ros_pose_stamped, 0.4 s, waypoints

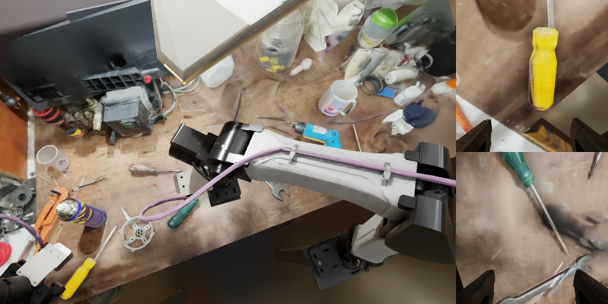R 258 -38 151, 12 11 -99, 99 -7 11, 58. L 179 400 95, 5 2 -100, -75 -66 -5, 58. Camera 97 -9 700, 39 -14 -91, -34 -94 0
right_pose: {position: {x: 0.2577, y: -0.0378, z: 0.1511}, orientation: {x: 0.726, y: 0.683, z: 0.080, w: 0.003}}
right_gripper: {position: 0.0585}
left_pose: {position: {x: 0.1789, y: 0.3999, z: 0.0952}, orientation: {x: -0.911, y: 0.410, z: -0.021, w: 0.018}}
left_gripper: {position: 0.0583}

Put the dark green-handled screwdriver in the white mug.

right_pose: {position: {x: 0.2501, y: 0.0181, z: 0.1222}, orientation: {x: 0.616, y: 0.787, z: 0.034, w: 0.004}}
right_gripper: {position: 0.0577}
left_pose: {position: {x: 0.1689, y: 0.3954, z: 0.0889}, orientation: {x: -0.907, y: 0.421, z: 0.000, w: 0.000}}
left_gripper: {position: 0.0576}
